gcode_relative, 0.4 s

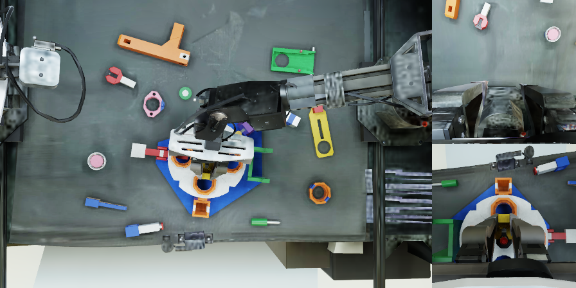R -161 -21 111, -50 7 -86, 12 99 1, 16. L -7 287 242, 0 -9 -100, -100 -1 0, 39. Camera -122 0 852, 3 -6 -100, 0 -100 6

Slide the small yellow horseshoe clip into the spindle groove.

T1 G91 G1 X10.6 Y-1.0 Z0.8 A0.0 B0.0 C0.0 S0.0
T2 G91 G1 X0.0 Y0.0 Z0.0 A0.0 B0.0 C0.0 S39.3
